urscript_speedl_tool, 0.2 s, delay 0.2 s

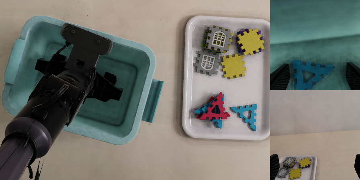R 381 504 -90, -7 12 99, 99 12 6, 100. L -51 710 72, 11 95 28, 93 -1 -36, 75. Camera 729, 7 100 5, 100 -7 0

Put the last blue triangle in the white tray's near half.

speedl(in_tool([0.000, 0.000, 0.000, 0.00, 0.00, 0.00]), a=5) # right
rq_move(0) # right
speedl(in_tool([0.003, -0.002, 0.002, 0.00, 0.00, 0.00]), a=5) # left
rq_move(62) # left
